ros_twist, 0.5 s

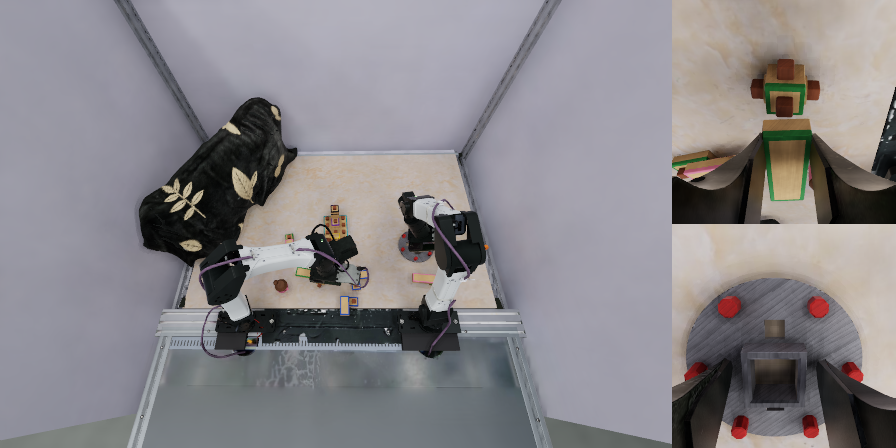R 285 -316 24, -9 -50 -86, -98 17 0, 65. L 144 59 73, 2 -5 -100, -99 17 -3, 31. Camera -150 -21 979, 48 2 -88, 1 -100 -2

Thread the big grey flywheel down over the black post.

right_twist: {linear: {x: -0.001, y: -0.001, z: 0.000}, angular: {x: 0.00, y: 0.00, z: -0.01}}
right_gripper: {position: 0.000}
left_twist: {linear: {x: -0.002, y: -0.008, z: -0.012}, angular: {x: -0.09, y: 0.09, z: -0.04}}
left_gripper: {position: 0.000}
